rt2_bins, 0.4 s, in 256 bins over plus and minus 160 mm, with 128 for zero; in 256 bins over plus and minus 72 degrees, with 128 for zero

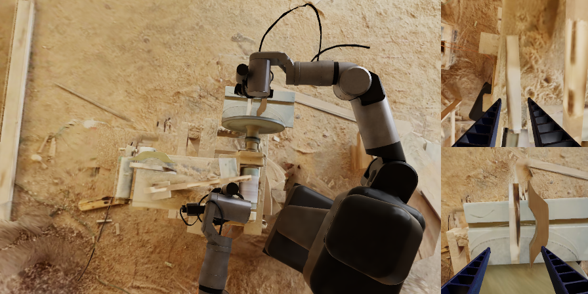R 463 -355 45, 6 -16 -99, -93 -36 0, 75. L 395 85 40, 15 9 -98, 51 -86 0, 41. Camera 397 48 1172, 7 -15 -99, -89 -46 0

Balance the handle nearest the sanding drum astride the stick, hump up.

0 128 128 128 128 128 128 69 128 128 126 128 128 128 151
